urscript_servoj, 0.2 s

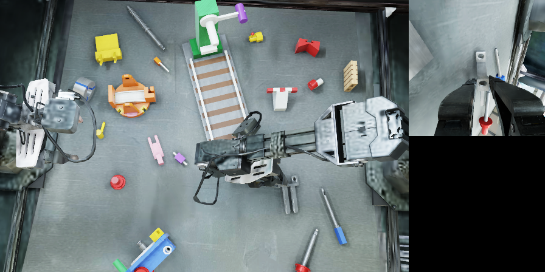R joints 2 39 -3 9 108 93, -55 -168 34, -10 -82 -56, 2 -57 82, 13. L joints -8 -48 43 4 65 -10, -15 257 214, -1 -48 -88, 100 1 -1, 65. Camera -184 7 948, 25 1 -97, 5 -100 1
servoj([0.0371, 0.6893, -0.0579, 0.1564, 1.8819, 1.6287]) # right
rq_move(202) # right
servoj([-0.1395, -0.8415, 0.7462, 0.0757, 1.1410, -0.1831]) # left
rq_move(0) # left

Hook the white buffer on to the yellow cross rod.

servoj([0.0355, 0.6822, -0.0550, 0.1588, 1.8819, 1.6250]) # right
rq_move(152) # right
servoj([-0.1378, -0.8310, 0.7345, 0.0750, 1.1397, -0.1752]) # left
